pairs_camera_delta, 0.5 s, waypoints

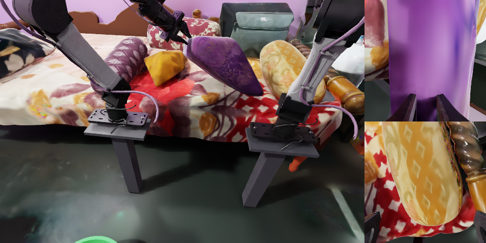R 465 -327 613, 18 34 92, 93 23 -27, 88. L 22 -296 674, 72 34 60, 57 -79 -24, 17. Camera 875, 2 -76 -65

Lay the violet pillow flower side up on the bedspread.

R: position x=+0 y=+0 z=+0 rotation rx=-0.1 ry=+0.0 rz=+0.1 grip=+1 | L: position x=+41 y=+8 z=+128 rotation rx=+9.2 ry=+8.5 rz=-6.0 grip=-17
